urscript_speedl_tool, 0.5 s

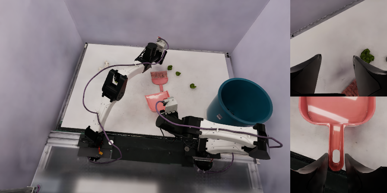R 121 802 280, -19 68 70, 97 0 26, 28. L 113 835 754, 54 36 76, 81 4 -59, 58. Camera 947, 1 89 46, 100 -1 0

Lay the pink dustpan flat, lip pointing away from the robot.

speedl(in_tool([-0.080, -0.065, 0.058, -0.29, -0.05, 0.24]), a=5) # right
rq_move(255) # right
speedl(in_tool([0.001, -0.001, 0.000, 0.00, 0.00, -0.01]), a=5) # left
rq_move(80) # left
